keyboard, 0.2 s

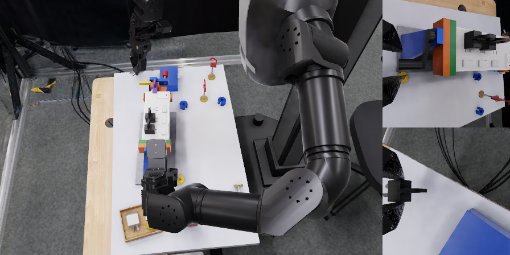R -235 1129 1007, -21 97 -14, 57 0 -82, 32. L -89 962 454, 0 76 65, 100 0 0, 34. Camera 1192, 0 85 53, 100 0 0

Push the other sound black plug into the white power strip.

R> r29 s20 k6 e8 l4 x11
